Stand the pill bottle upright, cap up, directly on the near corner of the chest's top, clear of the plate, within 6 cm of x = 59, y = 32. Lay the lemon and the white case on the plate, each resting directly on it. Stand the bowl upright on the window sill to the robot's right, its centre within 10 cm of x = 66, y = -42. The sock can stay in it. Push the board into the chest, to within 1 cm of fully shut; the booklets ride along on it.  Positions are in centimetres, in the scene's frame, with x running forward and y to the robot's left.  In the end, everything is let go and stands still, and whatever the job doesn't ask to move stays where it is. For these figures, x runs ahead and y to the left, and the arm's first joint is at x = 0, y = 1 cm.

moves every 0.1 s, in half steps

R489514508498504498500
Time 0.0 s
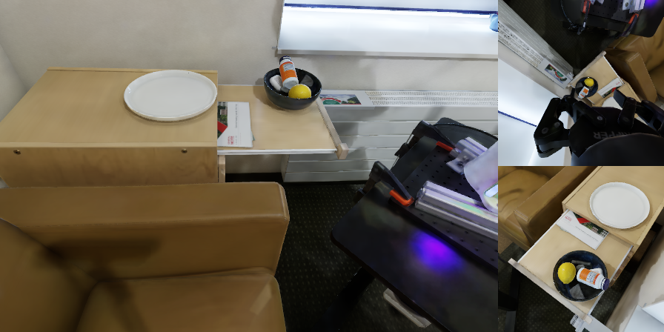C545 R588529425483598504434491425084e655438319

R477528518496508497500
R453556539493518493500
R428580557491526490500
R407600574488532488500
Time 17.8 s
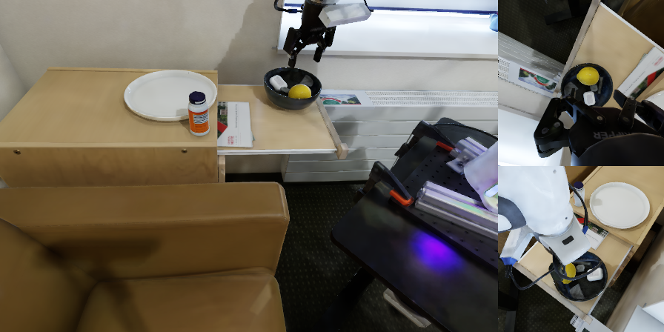C545 R545592439496600505413499451084e600447371

R514542498487510492500
R514540498487510492500
R512536502491508492500
R508528501495506495500
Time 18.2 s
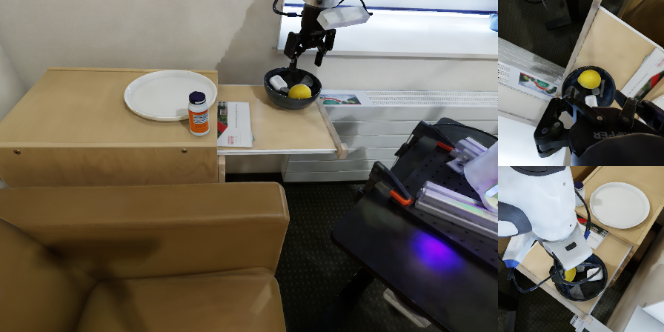C545 R547596439499600501412500453084e599449373

R504518501496504497500
R502506498
hold
R500492498
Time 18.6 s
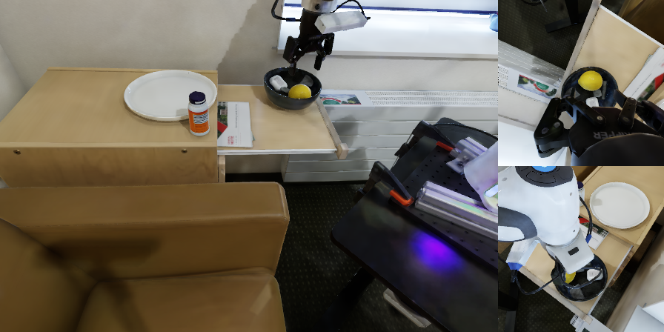C545 R547598439500600499411500454084e598450375

R502492498
R503494496
R503494496
R503494496
R503494496
R503494496
R503496494
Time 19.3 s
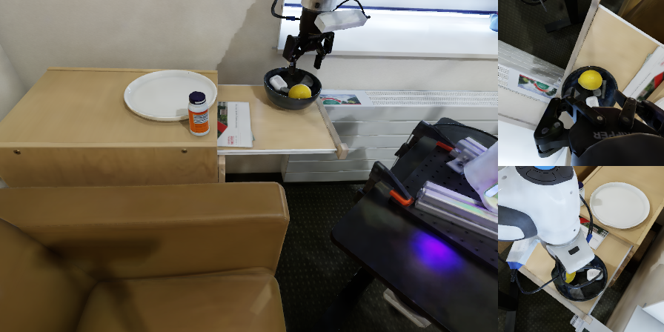C545 R547597440500600500411500455084e598450375

R503498494
R505500495
R505502495
R503500496
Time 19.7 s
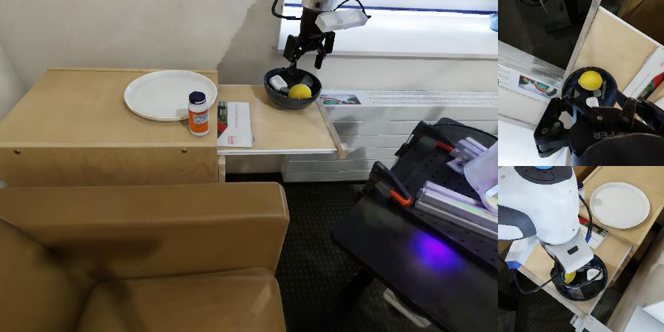C545 R547597439500600499411500455084e598450374

hold
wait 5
R500524502
R499546504
R499568506
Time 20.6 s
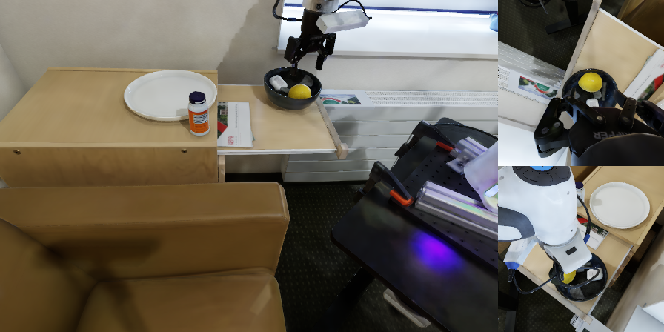C545 R548599438501600499411500455084e598450375

R496586510
R494590511
R492588513
R489578516
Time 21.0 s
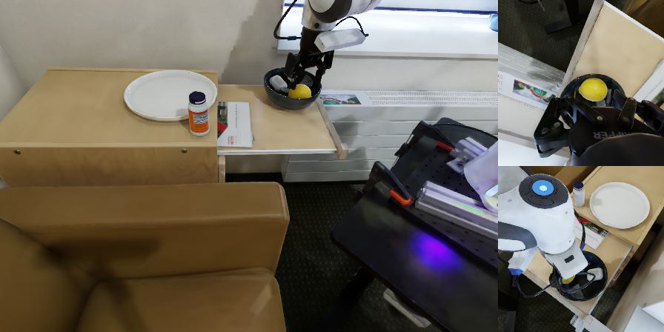C545 R549609437501600499411501454084e594455379

R487568520
R484554522
R484546524
R484534522
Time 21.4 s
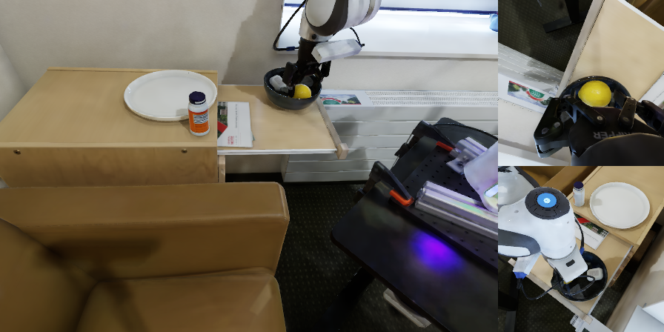C545 R549615437501600499411501454084e592459382

R487528520
R487522518
R487518518
R487518518
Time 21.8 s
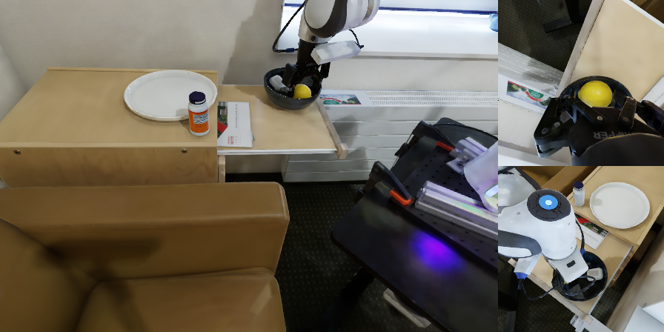C545 R549615437501600499411501454084e591460382

R487518518
R489518514502502502460
R494514511502500502460
R497508506500500500460
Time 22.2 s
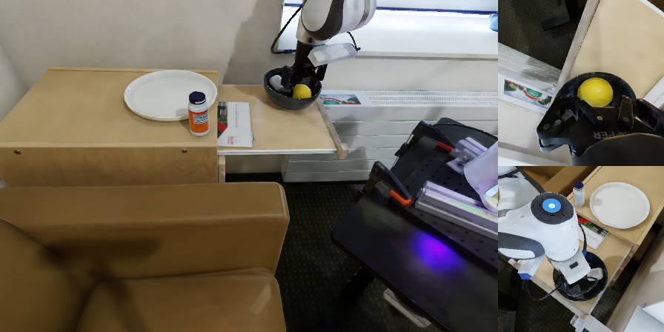C545 R547617439500600500411500455072e590461383

R499504504500500500460
R502506502500500500460
R502506502500500500460
R502506502500498500460
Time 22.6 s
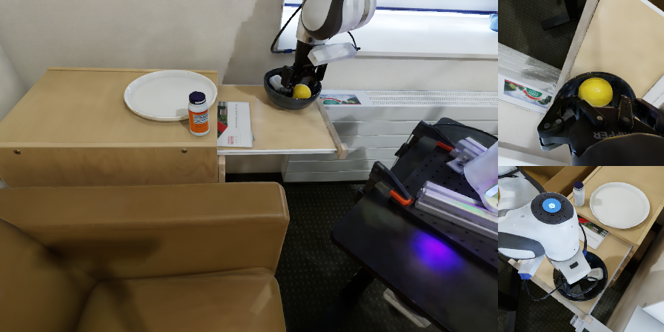C545 R547617439500600500411500455070e591461383

R502506502
R502506502
R502506502
R502506502
R502488502
R502470502
R502438502
R502404500
R505382497
R510368491
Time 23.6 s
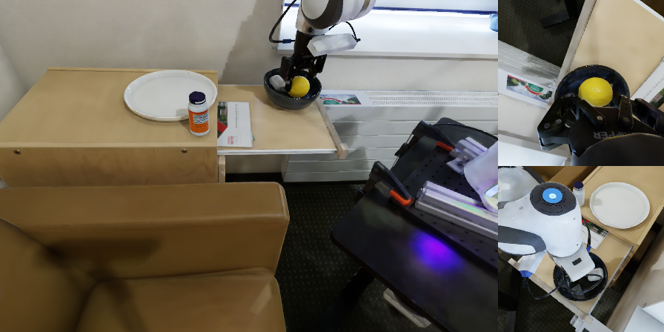C545 R545609441499600501411499455070e592458381

R517384485
R522406479
R527436474
R529458474497500495490
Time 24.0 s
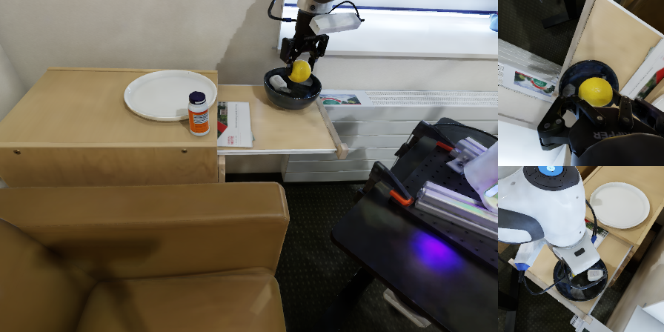C545 R544599442498600501411499455070e596452377

R529470474497500495490
R526474476497498495490
R524472478
R524472480
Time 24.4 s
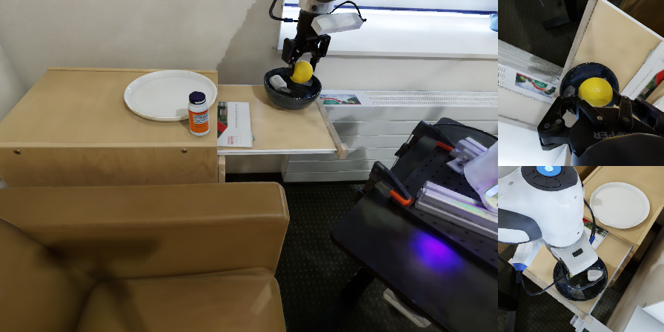C545 R546599441499600500411499455070e597452376

R519470483
R512474488
R505480493
R501490496
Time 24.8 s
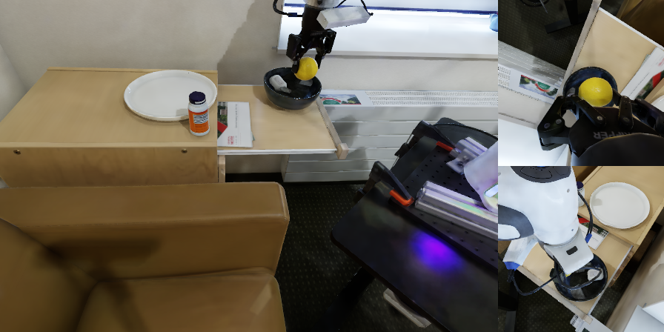C545 R548595439499600499411499455070e599449373

hold
R498506502
R497508506
R499506506
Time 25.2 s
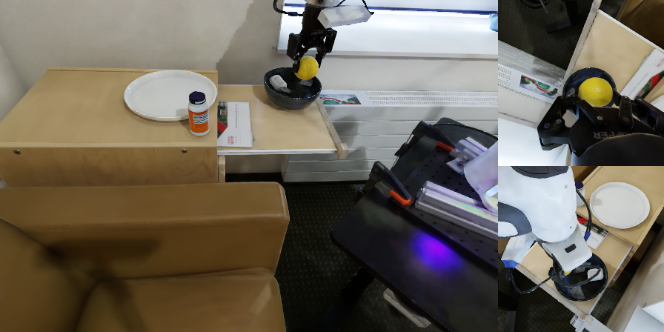C545 R548595439500600499411499455070e599448373

R499506508
R497506506
R497506506
R495506505
R495506505
R495504507
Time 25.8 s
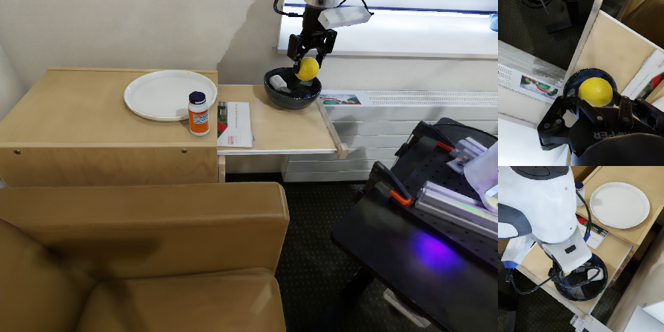C545 R548595438500600499411500454070e599449373

R493502507
R495500507
R495500505
hold
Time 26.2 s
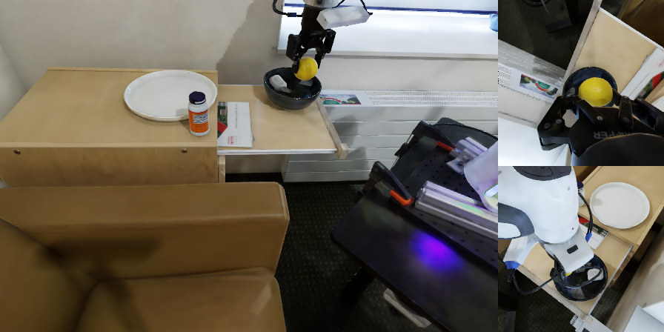C545 R548596439500600500411500454070e599449373

hold
hold
hold
R481494495502498500490
R461490491502494500490
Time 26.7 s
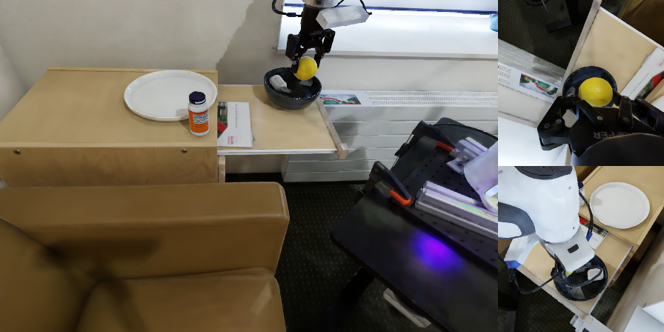C545 R547595439500600500411500454070e598449373

R419478485504486503490
R388470477504480503490
R361464471501474504490
R347460467502472502490
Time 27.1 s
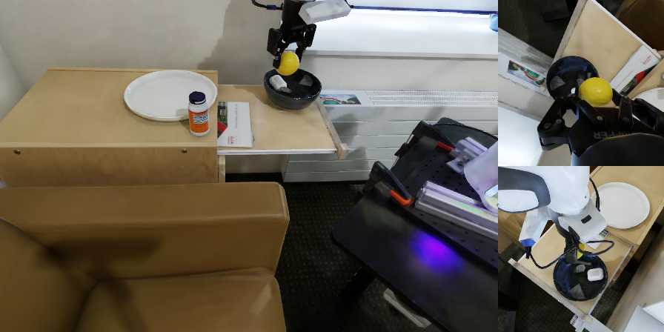C545 R530591436497600503417499444070e595450371

R343464466500470502490
R341470470500470502490
R341482470500468500490
R339492471502468500490
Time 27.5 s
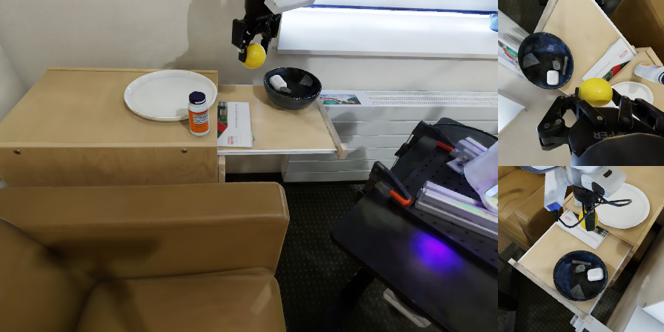C545 R505585431494600505427499432070e588454370

R337506471502466500490
R335514471502466502490
R335526471502466502490
R334534473502464500490
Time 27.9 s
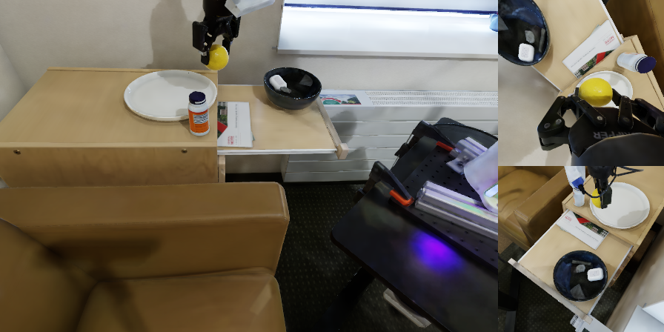C545 R481585425490599507439499421070e578463370

R334542473502464500490
R332546472502464500490
R354568478500468502490
R377586486500472502490
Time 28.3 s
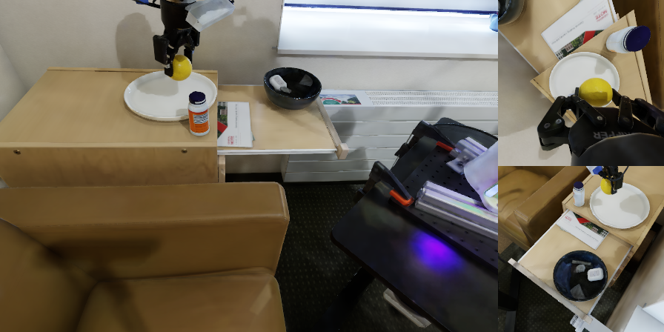C545 R458592419488599507452500412070e566479370

R419596497498482500490
R450598506498488500490
R474578510498492498490
R484556510498494500490
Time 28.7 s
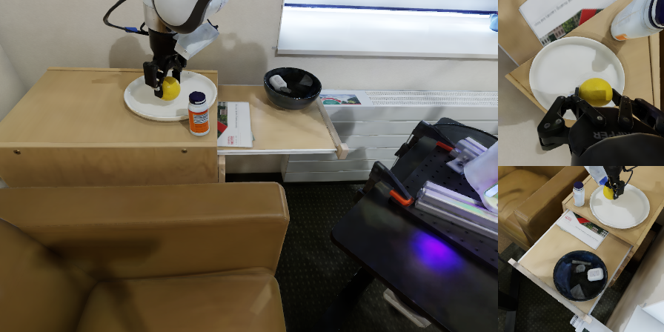C545 R451606418488599507456501410070e561494371

R489536506
R489524504
R491512503
R494506501
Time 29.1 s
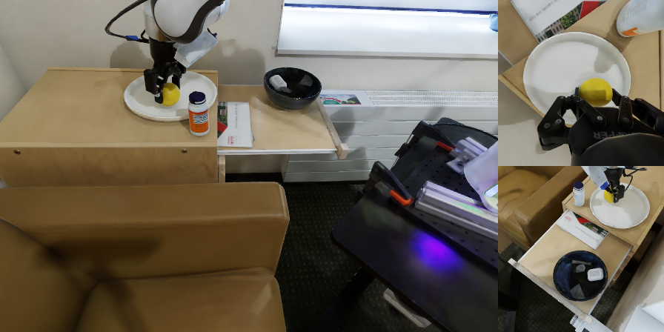C545 R450610419488599507456501410070e560498372

R496504501
R496504499
R496504499
R498504498
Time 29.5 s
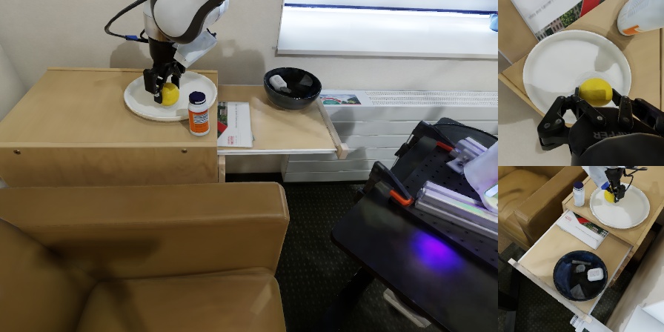C545 R450610419487599507457501410070e560499372

R498504498498496500514
R500502498498498500514
R500502498498500500514
R501500496498500500509
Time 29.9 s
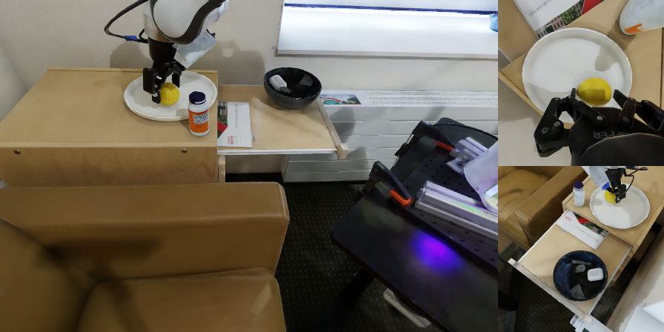C545 R450610419487599507458501409084e559500372

R503500496
R503500496
R503500496
hold
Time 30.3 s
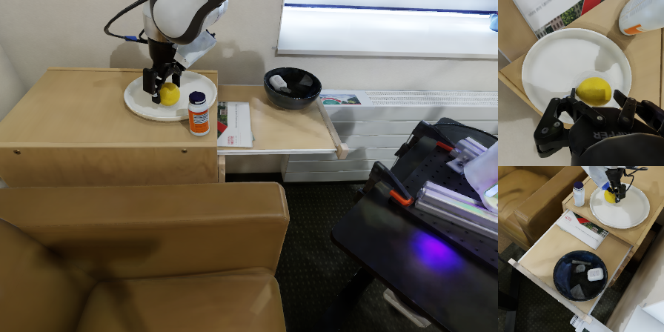C545 R450611419487599507458501409084e559500372

hold
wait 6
R502480500
R504460501
R514418502
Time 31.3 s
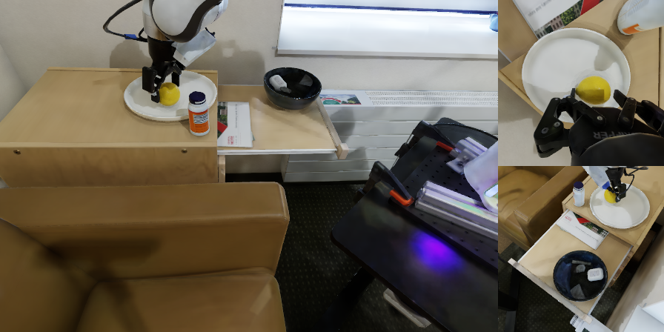C545 R449609419487599506458500409084e560498372

R524382504
R568376517502506500500
R611384527503514505500
R654416538505518507500
